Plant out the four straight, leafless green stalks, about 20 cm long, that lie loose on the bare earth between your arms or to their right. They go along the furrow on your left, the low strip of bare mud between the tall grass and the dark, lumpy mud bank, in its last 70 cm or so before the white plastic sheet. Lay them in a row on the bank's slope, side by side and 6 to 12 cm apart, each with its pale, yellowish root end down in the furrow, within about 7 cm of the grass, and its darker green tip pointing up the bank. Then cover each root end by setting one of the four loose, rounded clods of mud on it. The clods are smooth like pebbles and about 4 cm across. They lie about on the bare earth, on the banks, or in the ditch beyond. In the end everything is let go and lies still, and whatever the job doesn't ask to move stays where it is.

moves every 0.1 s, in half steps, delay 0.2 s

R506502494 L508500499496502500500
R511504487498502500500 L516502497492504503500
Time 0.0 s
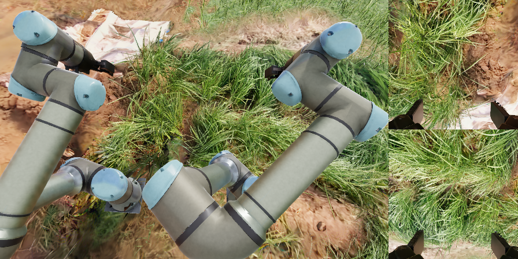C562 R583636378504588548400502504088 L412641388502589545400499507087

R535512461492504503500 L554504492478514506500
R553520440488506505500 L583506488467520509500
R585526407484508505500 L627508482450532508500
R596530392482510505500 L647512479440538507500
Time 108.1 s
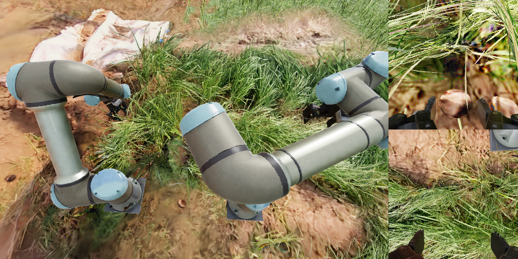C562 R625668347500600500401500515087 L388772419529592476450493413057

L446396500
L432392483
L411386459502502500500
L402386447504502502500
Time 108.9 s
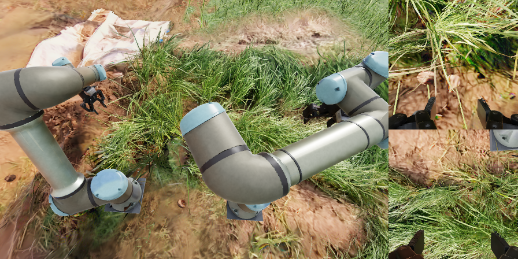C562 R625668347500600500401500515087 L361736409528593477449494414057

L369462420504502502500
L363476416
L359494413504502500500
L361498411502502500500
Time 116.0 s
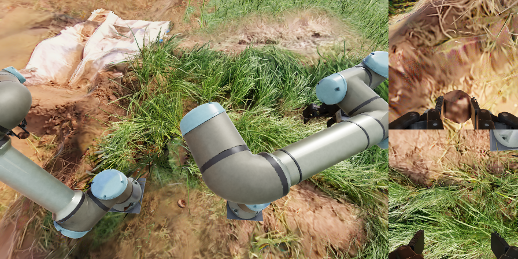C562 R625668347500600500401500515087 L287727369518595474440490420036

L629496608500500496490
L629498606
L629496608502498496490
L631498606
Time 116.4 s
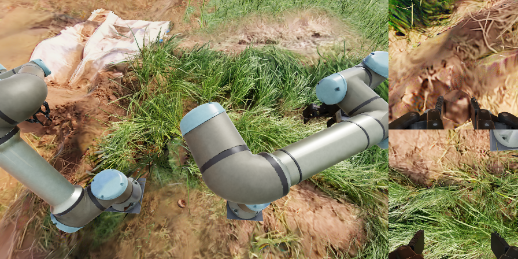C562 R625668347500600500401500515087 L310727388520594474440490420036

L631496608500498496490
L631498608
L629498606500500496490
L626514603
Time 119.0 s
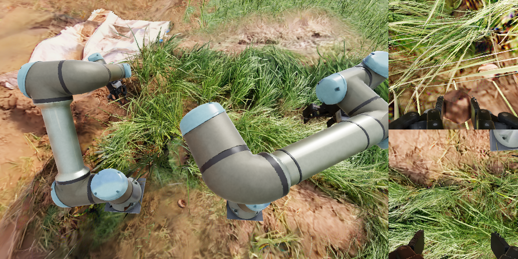C562 R625668347500600500401500515087 L390765441526593473441493419036

L521534484
L513532489
L506522496
L506520496
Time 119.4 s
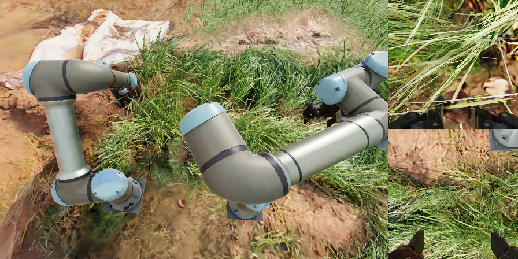C562 R625668347500600500401500515087 L395772437526593473441494419036

L502514498
L502512496
L502508498
L502508498
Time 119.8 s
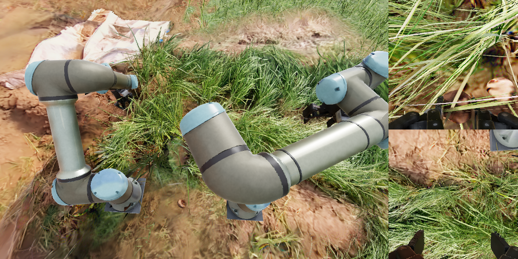C562 R625668347500600500401500515087 L395774437526593473441494419036

L502506500500500500521
L502504500500500500521
L502502500500500500521
L500502498500500500515
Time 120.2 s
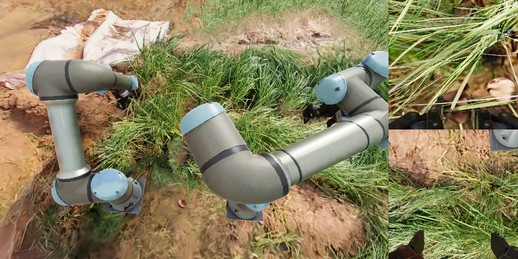C562 R625668347500600500401500515087 L396775436526593473441494419042

hold
hold
hold
hold
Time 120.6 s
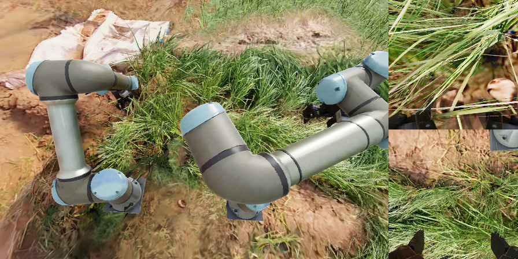C562 R625668347500600500401500515087 L396775436526593473441494419057

R504500498 L500498500
R510500495 L498496502
R531500482500504500500 L494480506
R548500470 L491464511
R573498454500508500500 L481432517
R584498449500508500500 L476410522
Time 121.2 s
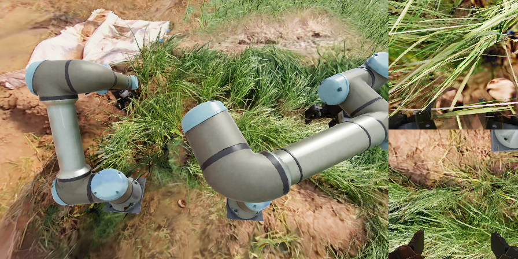C562 R629668344500600500401500517087 L395773437526593473441493419057

R596498442500510500500 L471378518
R594500443500510500500 L473364510
R594500441500510500500 L474346498504506500500
R594500441500510500500 L475338492506512500500
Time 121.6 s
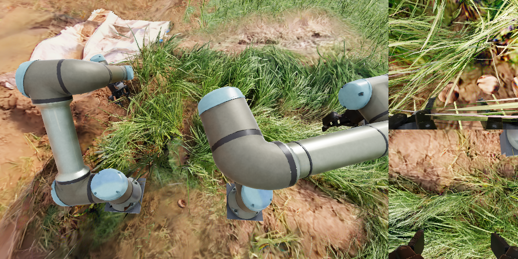C562 R645668334500600500402500522087 L391755439526593473441493419057

R596498440500508500500 L475332486510522499500
R596498440500508500500 L475330484512528499500
R590498445500508500500 L475332482514536499500
R584500449502508500500 L477332482514538499500
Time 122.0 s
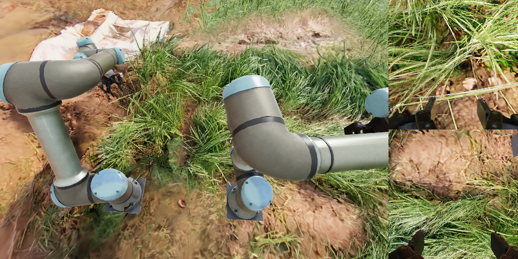C562 R659668325500600500404500527087 L387730437525593474434496425057

R563500463502506500500 L490340479514538499500
R544500473500504500500 L502348476514538499500
R519498488 L544374467512538499500
R512498493 L575394460512540501500
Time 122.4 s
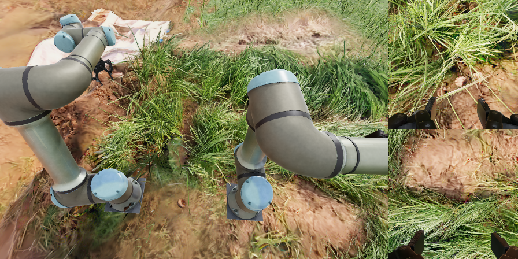C562 R674668316500600501405499531087 L384698433519595477417503444057

L616418449512540501500
L630428444512540501500
L642436439510540501500
L642436441510540501500
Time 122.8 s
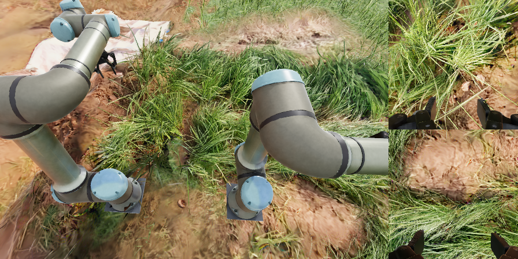C562 R675668315500600500405500532087 L402681425514597480406506467057

L642440439508540501500
L642444439508540501500
L641460433508540501500
L643472429508540501500
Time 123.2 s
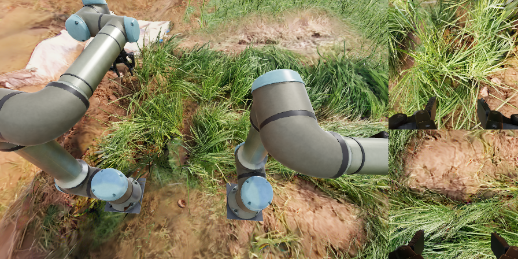C562 R675668315500600500405500532087 L428671414508598482401507491057

L645490425506540502500
L647496424506540502500
L644502423506540504500
L644502421506540504500
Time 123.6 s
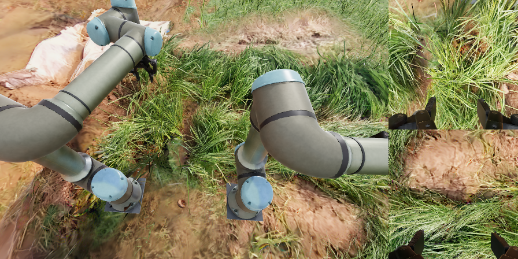C562 R675668315500600500405500532087 L454668401503599484402506517057

L636504417506540504500
L630506412504540502500
L598512394504540504500
L575518378504540504500
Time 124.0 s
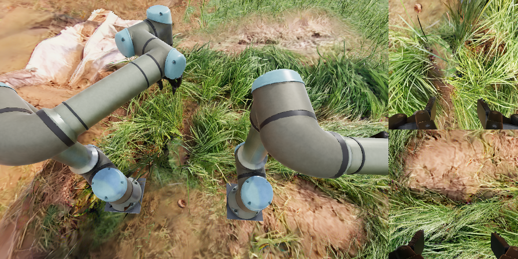C562 R675668315500600500405500532087 L479669386498599488409503541057

L539524357504540504500
L522526348502540504500
L510530341500540504500
L508530339500540506500
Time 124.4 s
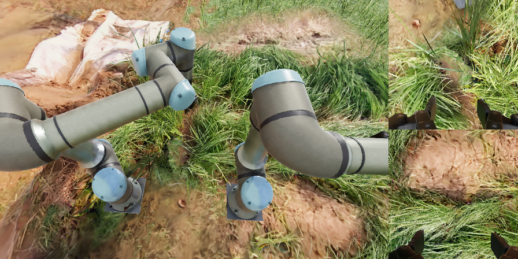C562 R675668315500600500405500532087 L489673362493599491422500562057

L508532339500540506500
L505530337500540506500
L506534341500540506500
L506536341498540504500
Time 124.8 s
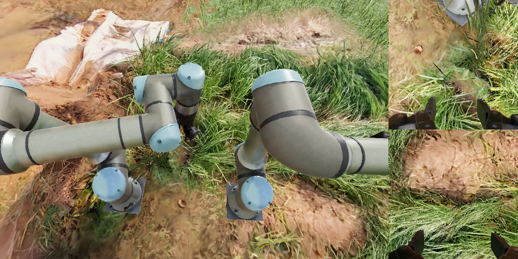C562 R675668315500600500405500532087 L490679333487599493440497580057

L507556361498540506507
L509576377496540506507
L509610411499538508506
L509632431496538506500
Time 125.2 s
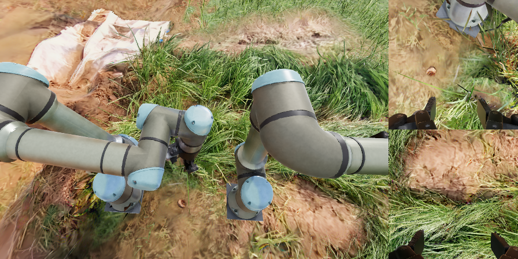C562 R675668315500600500405500532087 L492688307482598497462496592064

L506652449496540506500
L504656454495540508500
L500660454495538508500
L498658454495536508500
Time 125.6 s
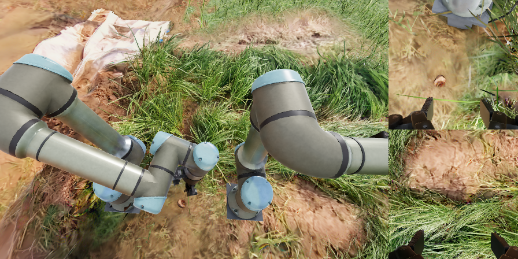C562 R675668315500600500405500532087 L493714296477597499486497599064

L497650456496528506500
L497640460498520504500
L496606470498510502500
L496578478
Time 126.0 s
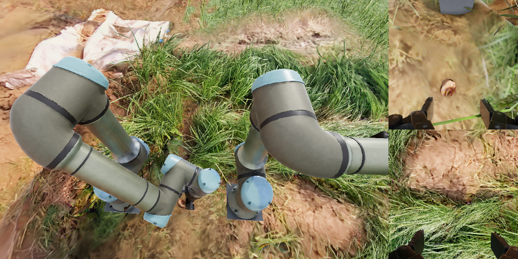C562 R675668315500600500405500532087 L493741288473596502504500600064

L499536490
L500518496
hold
hold
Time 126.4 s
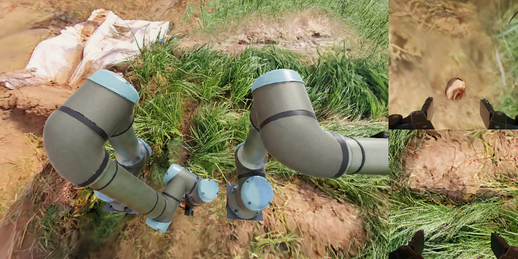C562 R675668315500600500405500532087 L492751285473596502506500600064

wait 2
L498504500
L496506498
L488524499
L482536499
L476552502
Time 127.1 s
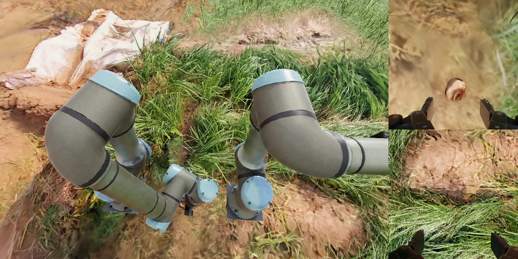C562 R675668315500600500405500532087 L492752285473596501506500600064

L476554502
L482548501
L486538501
L494526498
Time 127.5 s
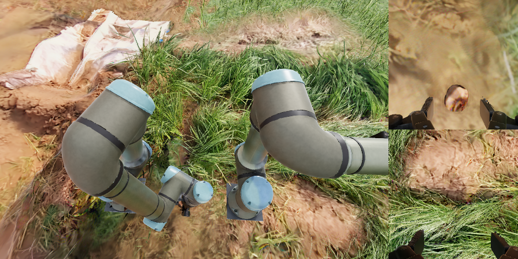C562 R675668315500600500405500532087 L488762286473596501506500600064

L496520500
L500512500
L498510500
L498508500
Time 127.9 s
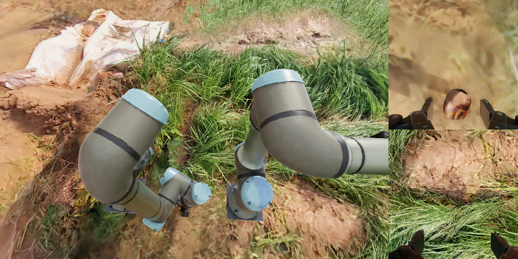C562 R675668315500600500405500532087 L487766286473596501506500600064

L498508500
L500506500
L498506500
L500504500500500500460
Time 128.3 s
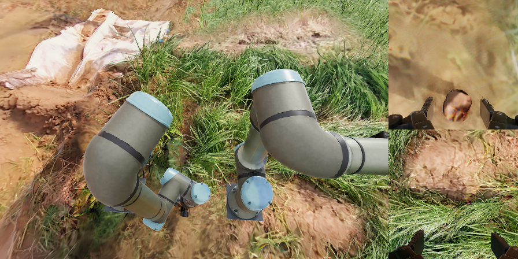C562 R675668315500600500405500532087 L487767286473596501506500600064

L500502500500500500460
L500500498500500500460
L500500498500500500460
L500500498500500500466
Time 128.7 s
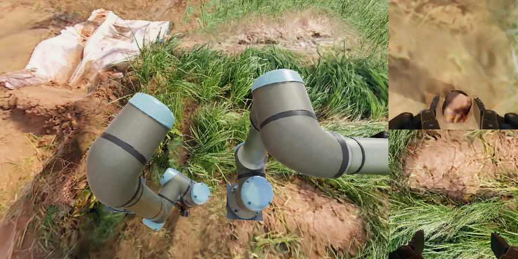C562 R675668315500600500405500532087 L486768286473596502506500600033

L500500500500500500468
L500500500500500500468
L502498500500500500468
L502496500
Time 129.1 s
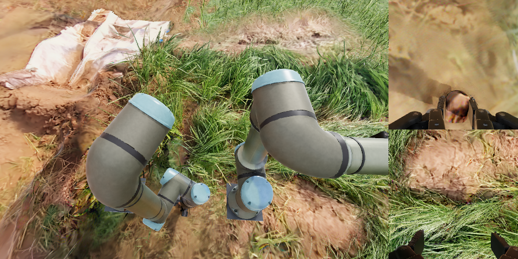C562 R675668315500600500405500532087 L486768286472596502506500600032

L502480500
L504466500
L508434501
L512414503
L515382511
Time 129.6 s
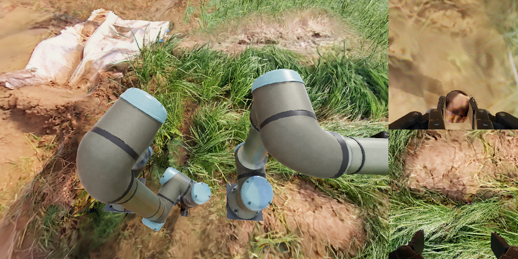C562 R675668315500600500405500532087 L487762286472596502506500600032

L516368519
L515350533500494498490
L513346539502490496490
L510340545504478494490
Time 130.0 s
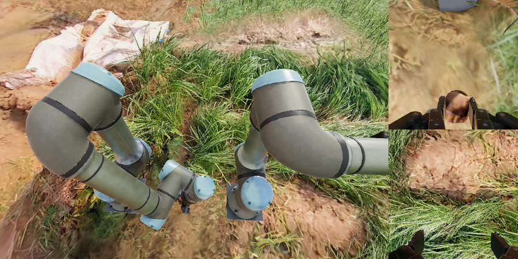C562 R675668315500600500405500532087 L489740288472596501506500600032

L507340544506472494490
L504340546505462492490
L499340544505462492490
L496352556505460492490
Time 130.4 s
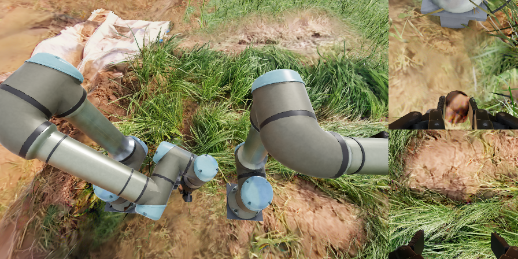C562 R675668315500600500405500532087 L490711296475597500490498599032

L495364569505460492490
L496398601503460492490
L495422621503460492490
L495450647504460494490
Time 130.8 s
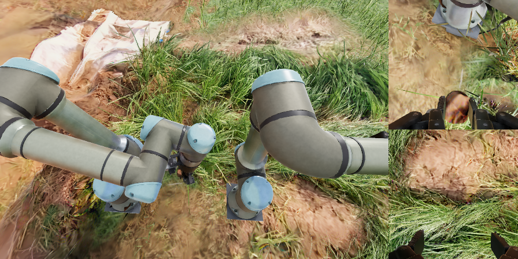C562 R675668315500600500405500532087 L490686308481598497465496594032

L496460657504458494490
L495468665502460494490
L497468665502460494490
L495468663502460494490
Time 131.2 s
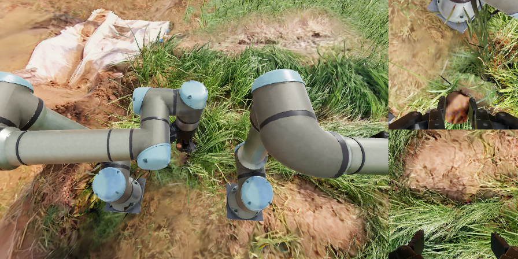C562 R675668315500600500405500532087 L489678335487599494442497581032

L497468665502458494490
L488468661500460494490
L484470658498460494490
L455476638498460494490
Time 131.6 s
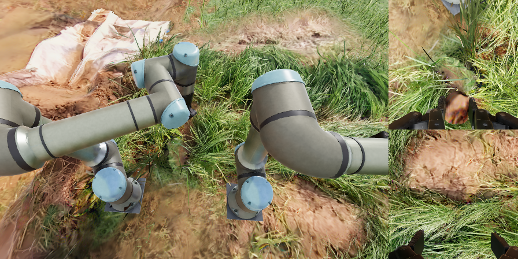C562 R675668315500600500405500532087 L488672365492599492423499564032

L429482624498458496490
L391488601498458496490
L373490590498460496490
L356494579496460496490
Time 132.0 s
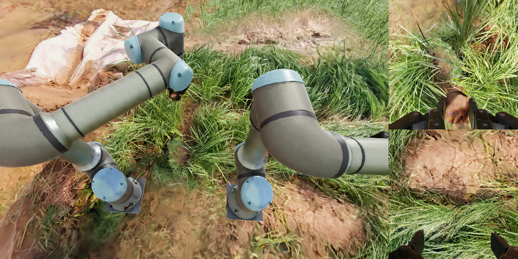C562 R675668315500600500405500532087 L477668388497599489410502543032

L356494579496460496490
L354498578494458496490
L354500578494460496490
L355514573494460496490
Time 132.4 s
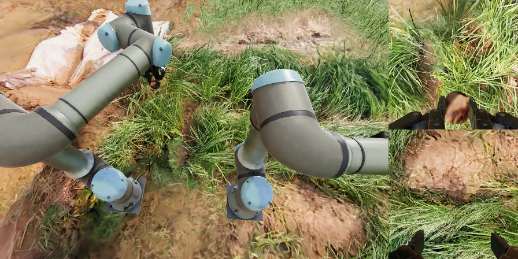C562 R675668315500600500405500532087 L451668402503599487402505518032

L355524569494460498490
L356542563494458498490
L356550563492460499490
L356560561492460497490
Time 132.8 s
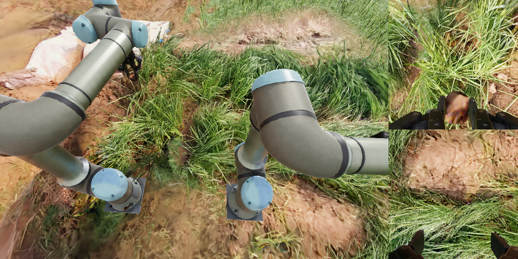C562 R675668315500600500405500532087 L425671415508598484401507493032

L356560561492460499490
L362562559492460499490
L366566561490460499490
L395582562488460499490
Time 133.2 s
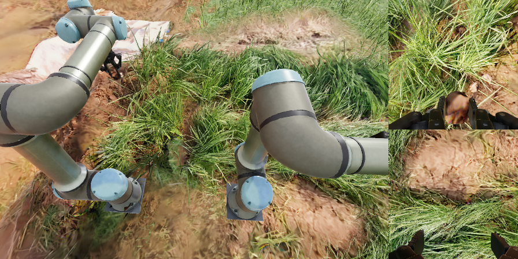C562 R675668315500600500405500532087 L399682425514597482406507468032

L419596564488460499490
L463620565488460501490
L487634567488460501490
L511646569488460501490
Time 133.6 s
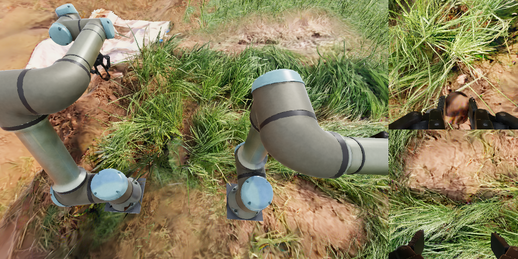C562 R675668315500600500405500532087 L384698437519596479417505445032

L518648571488462501490
L520650571486462501490
L520650571486464501490
L517646569488470501490
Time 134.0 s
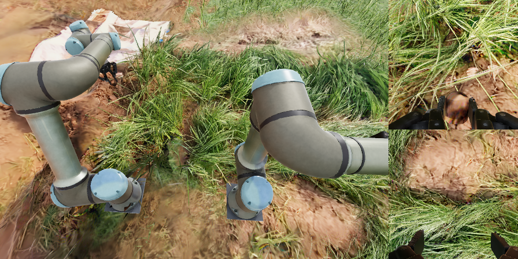C562 R675668315500600500405500532087 L386725449524594477432499426032

L519642567490476501490
L514616553494486500490
L513592541498492500490
L506550522
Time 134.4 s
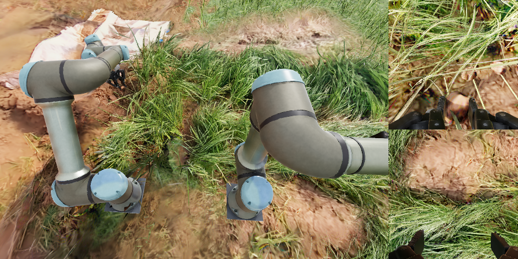C562 R675668315500600500405500532087 L389750461528593475445493416032

L505526514
L500506504
L500504502
hold
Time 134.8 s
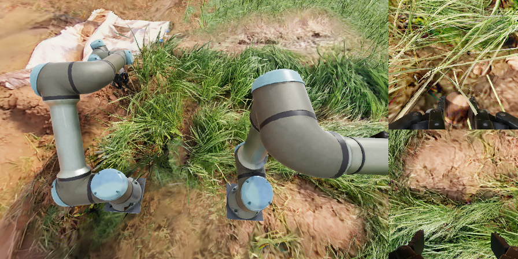C562 R675668315500600500405500532087 L390756464528593475446494416032

hold
L504504498
L508506495
L523520482
L534530473
L551544462
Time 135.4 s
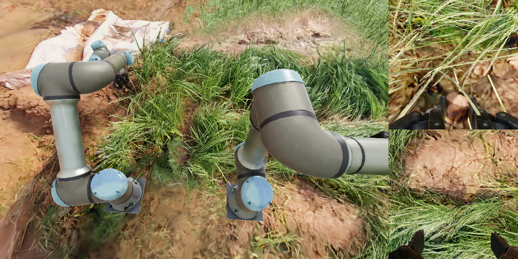C562 R675668315500600500405500532087 L391758463528593475446494416032

L557548459
L553548462
L542544471
L523534482
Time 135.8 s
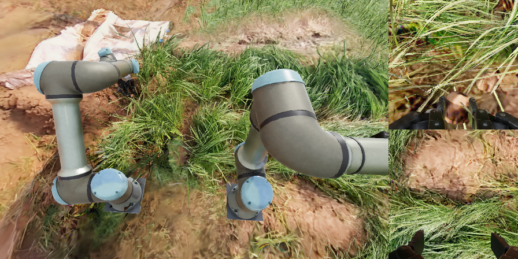C562 R675668315500600500405500532087 L399765457528593475446494416032

L513530489
L506524494
L504520494
L502514496
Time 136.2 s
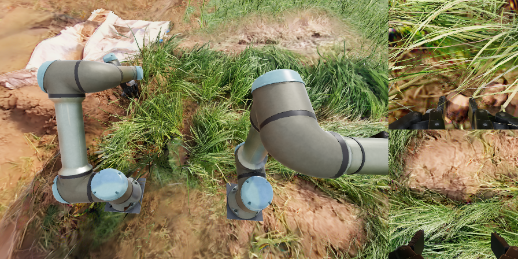C562 R675668315500600500405500532087 L404772454528593476446494416032

L502510496
L502508498
L502506498
L500506496498500500526
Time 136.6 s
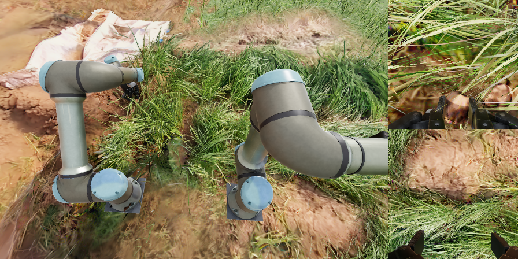C562 R675668315500600500405500532087 L404774454528593476446494416032

L500504496498500500526
L500504498498500500526
L500502500500500500518
L500502500500500500507
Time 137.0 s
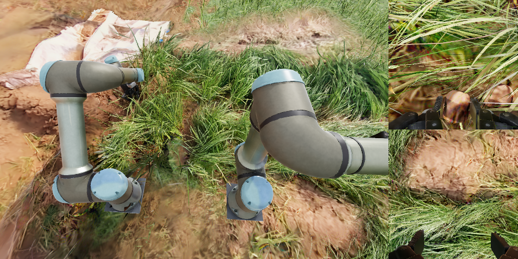C562 R675668315500600500405500532087 L404774454528593475446493416050

hold
hold
L500498498
L500496500
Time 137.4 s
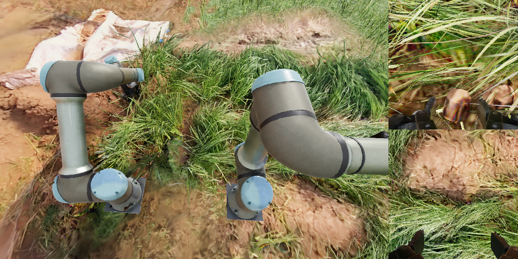C562 R675668315500600500405500532087 L404775454528593475446493416057

L494480504
L489464511
L479430520
L472410522
L463380519502498502500
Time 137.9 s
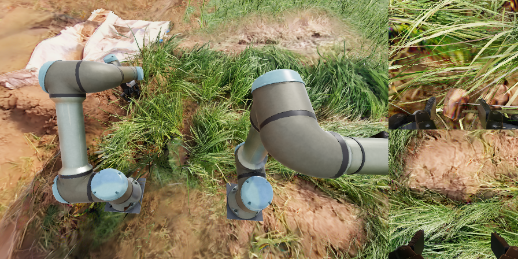C562 R675668315500600500405500532087 L403770454528593474446493416057

L459366513
L452350504504494504500
L448346498506492506500
L429358487507490508529
